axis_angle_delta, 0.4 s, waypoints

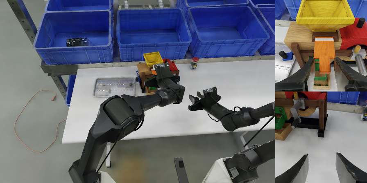R 317 -204 92, 88 26 -40, 28 -96 0, 39. L 407 -30 158, 87 9 -48, 11 -99 0, 27. Camera -137 126 733, 62 -7 -78, -11 -99 0

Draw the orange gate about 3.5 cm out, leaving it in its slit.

right gripper: 4.0
left position: -3.4 0.1 1.6; rotation: 0.10 0.73 -0.68 5.0; gripper: 6.7
